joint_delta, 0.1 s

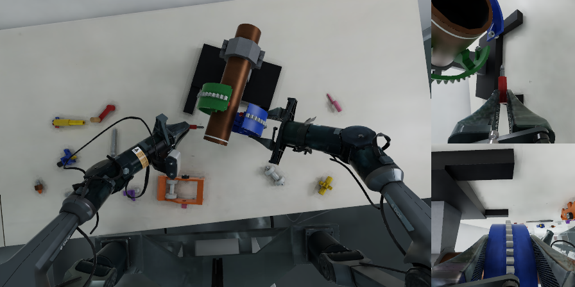R joints 3 106 -50 78 50 54, 347 -125 121, 27 76 -60, -94 35 3, 56. L joints -19 105 -42 62 -35 32, 355 71 108, 49 -68 -55, -62 17 -77, 11. Camera 296 -17 696, 2 1 -100, -5 -100 -1

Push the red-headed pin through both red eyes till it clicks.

R519498475513498504458 L500500500500500500489
